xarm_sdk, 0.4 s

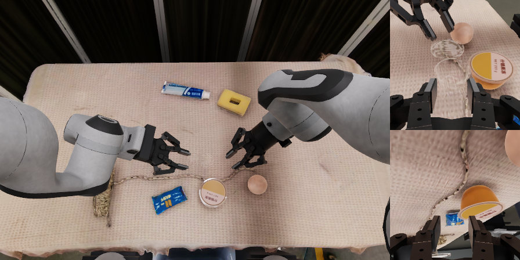R 346 -127 100, -41 62 -67, -89 -44 14, 32. L 341 32 111, -12 -86 -50, -99 14 0, 33. Camera 157 -12 828, 37 1 -93, 1 -100 -1
right.set_servo_cartesian([345.9, -126.6, 99.9, 168.6, 46.8, -72.1])
right.set_gripper_position(321)
left.set_servo_cartesian([341.0, 32.0, 111.0, -179.7, -60.1, -98.4])
left.set_gripper_position(333)

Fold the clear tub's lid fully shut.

right.set_servo_cartesian([365.7, -102.3, 100.7, 179.7, 60.0, -59.1])
right.set_gripper_position(2)
left.set_servo_cartesian([340.9, 31.9, 111.0, -179.6, -60.1, -98.5])
left.set_gripper_position(2)
